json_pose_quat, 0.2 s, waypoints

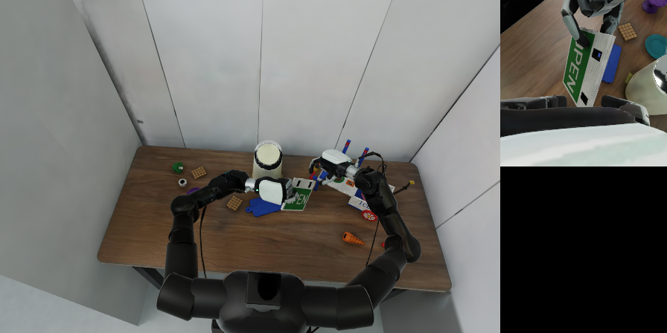R 484 -191 212, -26 49 -83, 78 62 12, 43, tips -43 123 171, -42 191 164, -32 123 99, -54 126 97, -74 129 93. L 436 -107 185, 46 -75 -48, -67 -65 36, 8, tips 9 138 175, 12 168 171, 16 127 110, 35 129 106, 53 131 102. Camera -137 25 1165, 57 4 -82, 6 -100 0
{"right": {"position": [0.484, -0.191, 0.212], "rotation": [0.232, -0.402, -0.868, -0.174], "gripper": 0.043, "thumb": [-0.043, 0.123, 0.171], "index": [-0.042, 0.191, 0.164], "middle": [-0.032, 0.123, 0.099], "ring": [-0.054, 0.126, 0.097], "little": [-0.074, 0.129, 0.093]}, "left": {"position": [0.436, -0.107, 0.185], "rotation": [0.336, 0.823, -0.251, 0.383], "gripper": 0.008, "thumb": [0.009, 0.138, 0.175], "index": [0.012, 0.168, 0.171], "middle": [0.016, 0.127, 0.110], "ring": [0.035, 0.129, 0.106], "little": [0.053, 0.131, 0.102]}}

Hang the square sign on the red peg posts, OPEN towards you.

{"right": {"position": [0.492, -0.181, 0.212], "rotation": [0.251, -0.395, -0.869, -0.159], "gripper": 0.050, "thumb": [-0.043, 0.124, 0.171], "index": [-0.042, 0.190, 0.164]}, "left": {"position": [0.439, -0.106, 0.187], "rotation": [0.311, 0.818, -0.273, 0.399], "gripper": 0.000}}
